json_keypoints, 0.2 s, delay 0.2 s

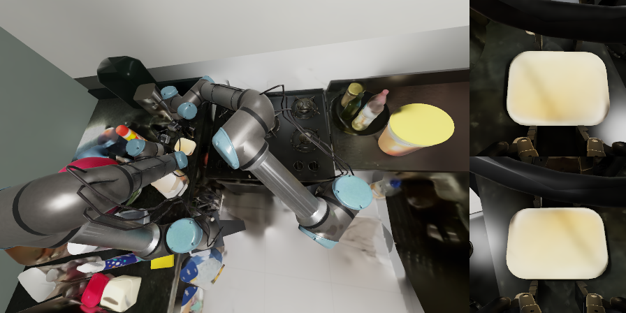R 545 314 119, -22 17 -96, 60 80 0, 47. L 449 390 118, 22 -17 -96, -59 -80 1, 49. Camera -28 -22 954, 40 10 -91, -23 -95 -20
{"right": {"points": [572.3, 294.5, 234.1, 525.2, 287.3, 118.9, 565.5, 341.4, 118.8]}, "left": {"points": [423.2, 410.0, 233.3, 429.0, 362.0, 118.2, 469.9, 417.5, 117.7]}}

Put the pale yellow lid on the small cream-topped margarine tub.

{"right": {"points": [568.7, 297.7, 235.2, 521.5, 290.5, 120.1, 561.9, 344.7, 120.0]}, "left": {"points": [426.5, 407.0, 234.4, 432.0, 358.8, 119.3, 473.0, 414.3, 118.8]}}
